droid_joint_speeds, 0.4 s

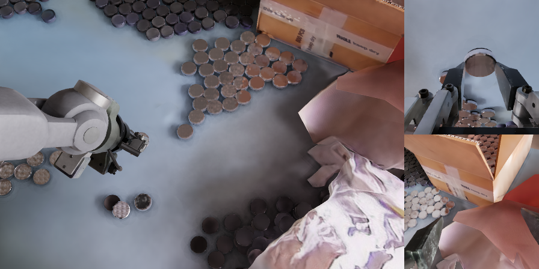R joints -39 -7 1 119 100 -23 12, 541 -321 294, 78 25 -57, 28 -96 -3, 88. L joints 127 45 -64 -113 58 -24 23, 456 192 68, 30 -16 -94, 46 89 -1, 33. Camera 102 13 977, 39 5 -92, 13 -99 0

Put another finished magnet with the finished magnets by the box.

[0.00, 0.00, 0.00, 0.00, 0.00, 0.00, 0.00, 0.00, 0.33, 0.52, -0.23, 0.66, -0.09, -0.08, -0.23, 0.69]
